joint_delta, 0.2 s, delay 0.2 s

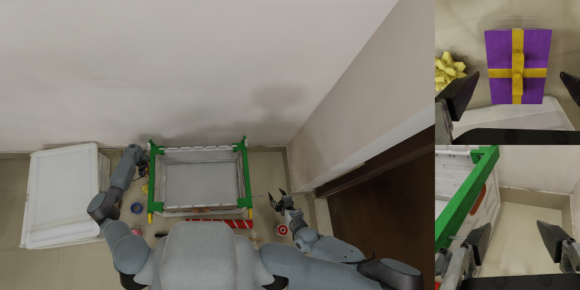R joints -22 -14 -79 127 62 25 15, 310 -333 331, 78 26 -57, 31 -95 0, 60. L joints 21 -52 28 -47 -150 5 -63, 501 398 62, 0 1 -100, 98 -19 0, 94. Camera 65 -25 1568, 37 -1 -93, 0 -100 2

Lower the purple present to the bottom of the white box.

R500500500500500500500501 L513472467544527519512501
